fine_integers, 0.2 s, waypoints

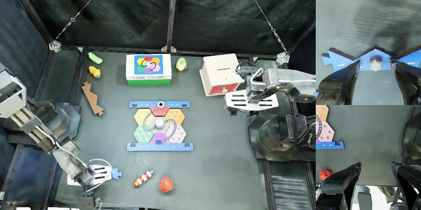R 3 -249 234, 0 0 -100, 5 -100 0, 50. L -199 251 22, 0 0 -100, -18 98 0, 48. Camera -271 19 890, 41 1 -91, 5 -100 1
277,-24883,23401,-31366,-710,50,4983,-19877,25089,2177,2878,-31233,70,4802

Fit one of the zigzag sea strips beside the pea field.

253,-24880,23415,-31357,-709,32,5084,-19666,25257,2045,2879,-31290,2,4920
